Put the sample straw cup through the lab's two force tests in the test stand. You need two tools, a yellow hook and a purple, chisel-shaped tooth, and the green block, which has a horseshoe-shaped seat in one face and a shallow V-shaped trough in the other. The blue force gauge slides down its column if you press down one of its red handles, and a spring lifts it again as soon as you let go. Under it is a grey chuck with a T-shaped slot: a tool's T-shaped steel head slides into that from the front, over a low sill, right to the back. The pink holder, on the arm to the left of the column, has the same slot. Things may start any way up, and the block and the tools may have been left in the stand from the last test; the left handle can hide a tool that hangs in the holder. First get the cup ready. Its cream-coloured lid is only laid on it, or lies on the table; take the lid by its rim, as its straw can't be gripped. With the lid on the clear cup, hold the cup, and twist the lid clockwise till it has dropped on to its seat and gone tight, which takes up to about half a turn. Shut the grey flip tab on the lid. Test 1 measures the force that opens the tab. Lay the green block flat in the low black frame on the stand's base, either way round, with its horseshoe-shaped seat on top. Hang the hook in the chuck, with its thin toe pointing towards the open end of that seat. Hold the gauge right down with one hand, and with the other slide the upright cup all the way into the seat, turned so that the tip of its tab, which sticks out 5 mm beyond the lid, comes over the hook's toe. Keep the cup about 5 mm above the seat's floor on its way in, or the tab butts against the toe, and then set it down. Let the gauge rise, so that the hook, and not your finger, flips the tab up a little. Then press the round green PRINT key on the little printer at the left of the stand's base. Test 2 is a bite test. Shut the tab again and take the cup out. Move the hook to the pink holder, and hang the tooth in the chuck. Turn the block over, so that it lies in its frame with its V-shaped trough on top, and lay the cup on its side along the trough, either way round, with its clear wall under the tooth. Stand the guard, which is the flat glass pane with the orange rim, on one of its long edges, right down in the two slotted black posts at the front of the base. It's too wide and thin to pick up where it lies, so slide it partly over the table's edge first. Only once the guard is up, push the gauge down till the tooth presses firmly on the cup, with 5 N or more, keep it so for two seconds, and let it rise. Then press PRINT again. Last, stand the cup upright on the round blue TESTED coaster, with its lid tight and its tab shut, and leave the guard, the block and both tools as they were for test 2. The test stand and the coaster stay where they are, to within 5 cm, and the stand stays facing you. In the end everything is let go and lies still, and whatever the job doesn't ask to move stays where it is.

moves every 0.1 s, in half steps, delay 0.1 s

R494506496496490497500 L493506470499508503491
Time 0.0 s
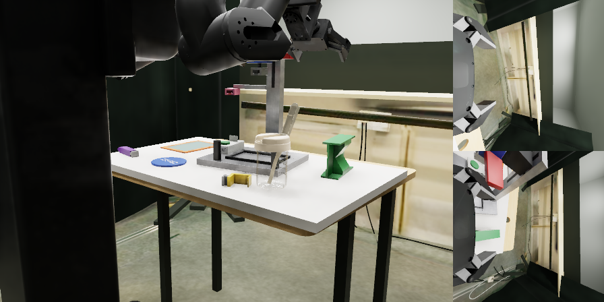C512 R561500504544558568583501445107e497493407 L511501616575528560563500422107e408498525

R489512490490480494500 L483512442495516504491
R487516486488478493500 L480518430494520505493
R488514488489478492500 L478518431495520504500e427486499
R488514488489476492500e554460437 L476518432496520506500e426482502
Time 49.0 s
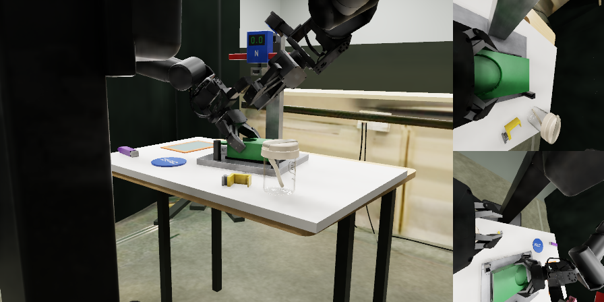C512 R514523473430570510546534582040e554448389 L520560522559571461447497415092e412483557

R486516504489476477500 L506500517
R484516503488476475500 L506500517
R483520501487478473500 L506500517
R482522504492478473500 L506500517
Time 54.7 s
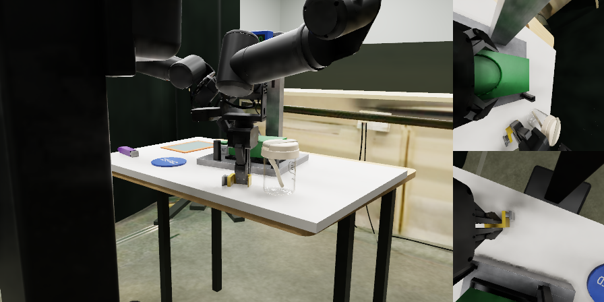C512 R510569477499600500532500595009e544480413 L520559525560571463447500415092e411482558

R498500501500500500492
R498500501500500500492
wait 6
R500488500 L500504500501500497490
R500478500 L499508498
R503470501 L496514497
R502472499 L497514495
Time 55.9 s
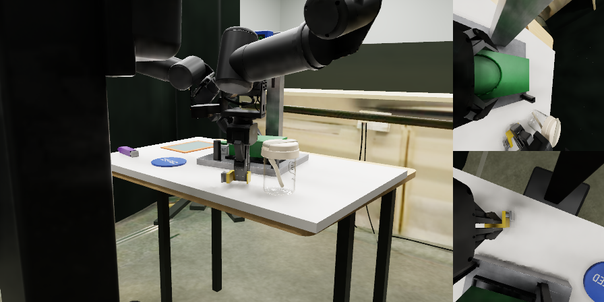C512 R509566477499600500532500595009e545480413 L521560526561570463447501415092e411483557

R502482499 L499510494
R502486499 L497510495
R504484500 L496512497
R503484501 L495512498
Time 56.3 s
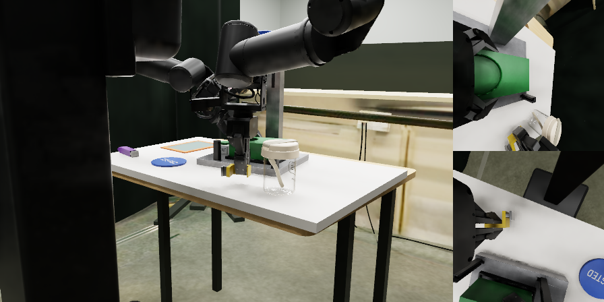C512 R509563477499600500532500595009e546479412 L521560525561570462447501415092e412483557

R503486501 L496514500
R502490499 L497508499
R502494499 L499510498
L499512498
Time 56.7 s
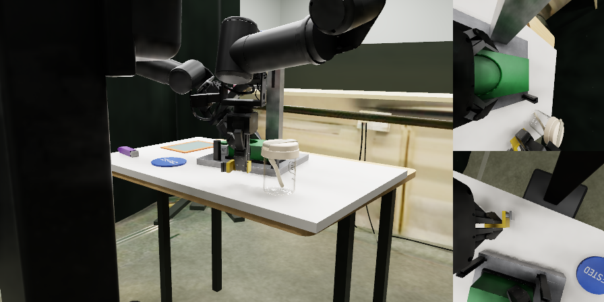C512 R509561477499600500532500595009e546478412 L521562525561570463447501415092e412483556

L499510498
L496510500
L496510500
L496510500
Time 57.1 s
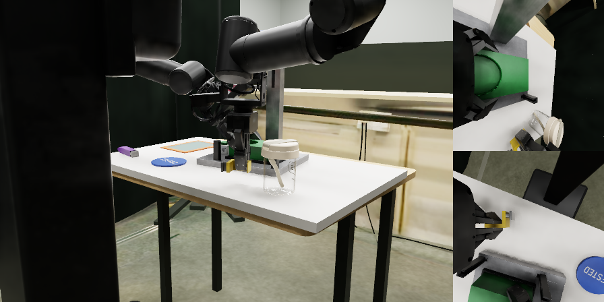C512 R509560477499600500532500595009e546478411 L521562525561570462447500415092e412484556

L496510500
L496510500
L496510500
L496510500
L496510500
L496510500
L496510500
L496510500
L496510500
R502490508511510504492 L496510500
R503480516524518509492 L496512500
R506474517527522509492 L496510500501500502515
R505474515525524510492 L496508500501500502515
R501474517528524511492 L494506501499500503512
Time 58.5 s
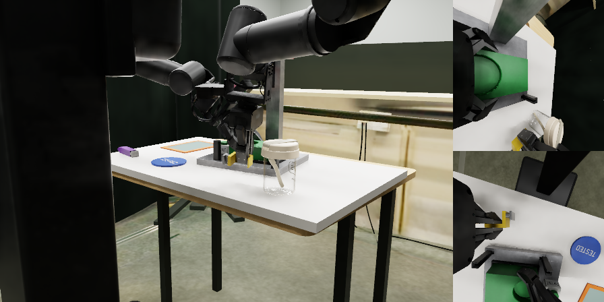C512 R511556481495599516544487589009e546474404 L521562525561569462447501415097e412484556

R503474516528522511492 L495506498
R502474514526522512492 L488484503
R504474518527522509492 L482462509
R504474518527522509492 L486462507
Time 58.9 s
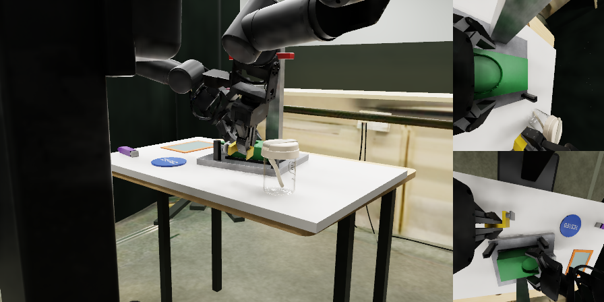C512 R512551485493593537560474576009e543469394 L520560525561570462447499415106e411483557

R503474516528522511492 L488476499
R505474515528522511492 L479486483
R504474514528522511492 L468490475
R504478514524522509492 L455492457
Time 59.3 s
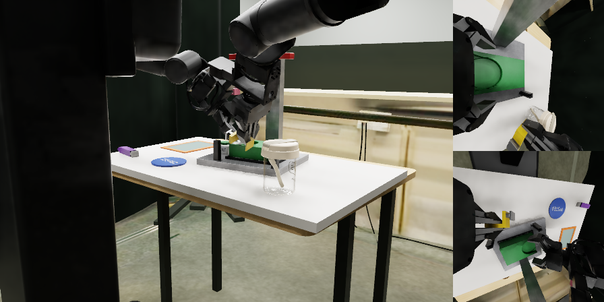C512 R512544489494581559575465556009e540464386 L517553524561569462447501415106e406480559

R505482511520520508492 L446492446
R502486510517514507492 L450494451
R504482514520516508492 L447486463497498499460
R505478515525522510492 L442476470498494496460
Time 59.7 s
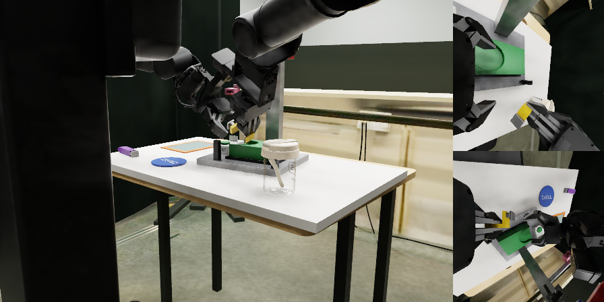C512 R513541492497572569582462543009e538461382 L509550517562569462447501415103e399479559

R506480513524520509492 L434470483495490494460
R504486509520516508492 L435464493491488491460
R503486512517516507492 L436468501494488492460
R504484514520518508492 L437472512493488490460
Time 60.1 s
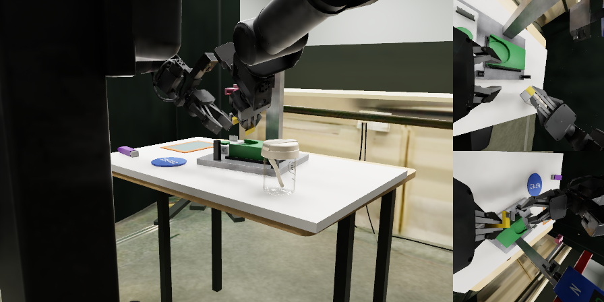C512 R514537495503560580589461526009e535460380 L498543516569563465454501411047e386472559

R504480514522518509492 L436476524491484486461
R504486509517514507492 L442488527493484490474e442458490
R505486511517516507492 L447504534491486491490
R507480514521520508492 L453512551491482486500
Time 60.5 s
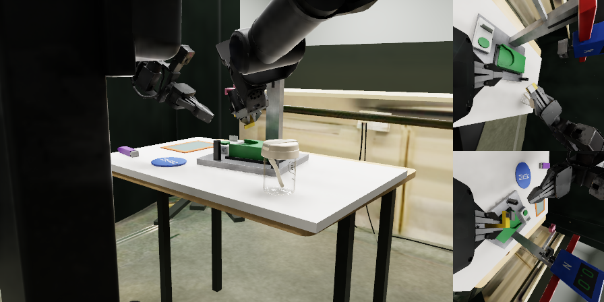C512 R515533497510549586593464510009e530462378 L488536521579553469463501407000e374464559

R503484512517516507492 L457520549494484492500
R503484512520516508492 L473518522497494499500
R506476517527522509492 L488512503
R505478515528524511492 L495508498
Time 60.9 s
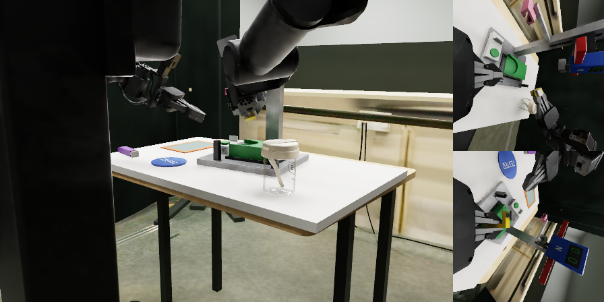C512 R516528501521534592595469490009e523466378 L483537528585546474471500404000e370460558

R503476516528522511492 L494506496
R505476515528524511492 L494506496
R506476517528524511492 L494508496
R505476520528524511492 L494506496
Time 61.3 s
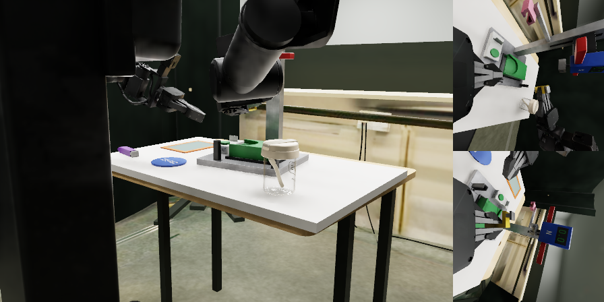C512 R517523504532520592594479472009e515472380 L483537528585546474471500404000e370460558

R507474519528524511492 L494506496
R507474519529522510492 L494508496
R507476519527522509492 L496506495
R504488514516514506492 L496506495
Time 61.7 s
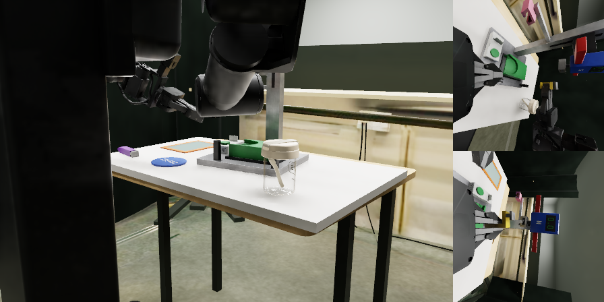C512 R519518507547505588588494454009e506479384 L483537528585546474471500404000e370460558

R506492513509508505492 L494508496
R511494515508506503492 L494506496
R508494512508504503492 L496506495
R507500510 L496506495
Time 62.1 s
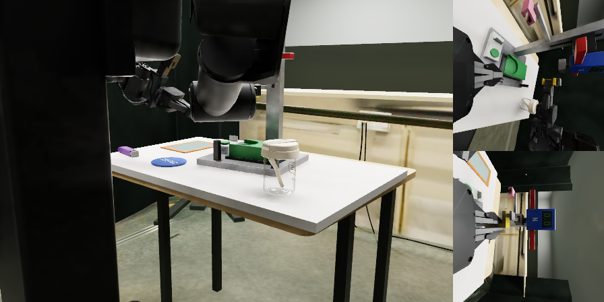C512 R520516510551500586586499449009e502482388 L483537528585546474471500404000e370460558

R507500510 L494506496
R508500512 L496506495
R510502511 L496506495
R510502511 L496506495
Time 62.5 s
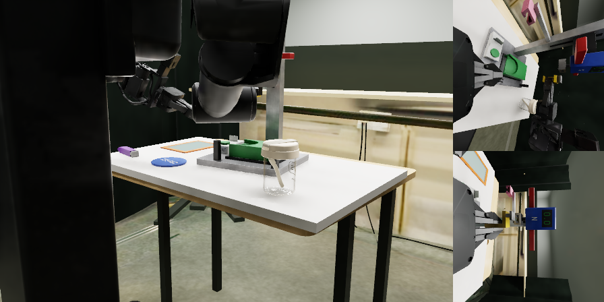C512 R521516512551499586586500449009e502484390 L483537528585546474471500404000e370460558

R509502509 L496506495
R506502504 L496506495
R504502500 L496504497
R504502500 L496504497
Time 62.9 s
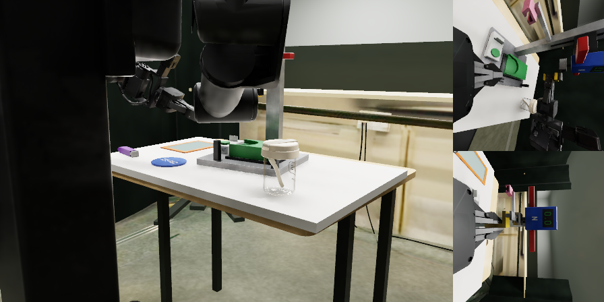C512 R522516514551499586586500449009e502484391 L482538528584547474471500404000e370460558

L497502499
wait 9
R501498502497502499492
R504494503
R505490502
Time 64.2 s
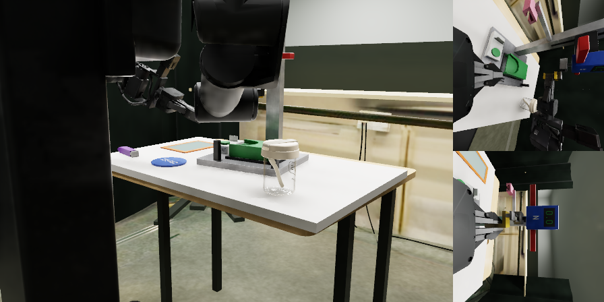C512 R523517514552500585585500448009e502484391 L482538528584547474471499404000e370460557

R505492502497500499492
R504496505
R505496506
R506498508
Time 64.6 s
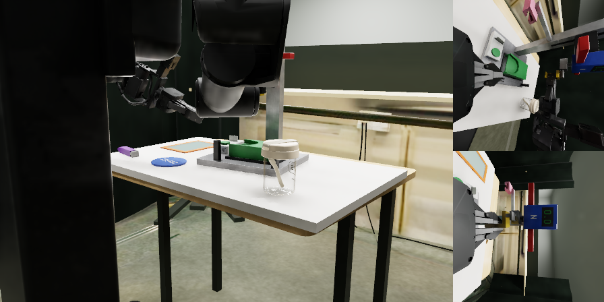C512 R524516515553501585585499447009e502484391 L482538528584547474471499404000e370460557

R507498510
R503498507
hold
hold
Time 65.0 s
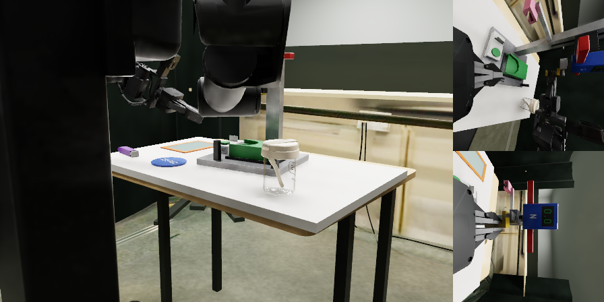C512 R525515516553501585585499447009e502485392 L482538528584547474471499404000e370460557

hold
R504500509
R510500515
R508498512
R506500508
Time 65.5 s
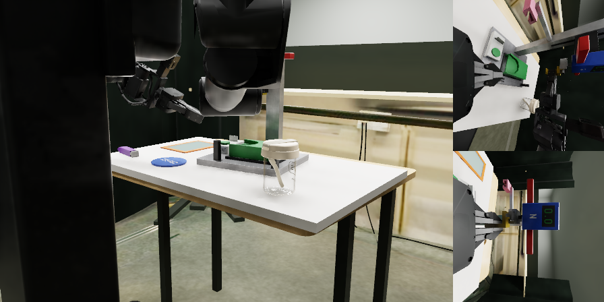C512 R526515518553501585585499448009e503486393 L482538528584547474471499404000e370460557

R507500510
R508500512
R506500508
R505500506
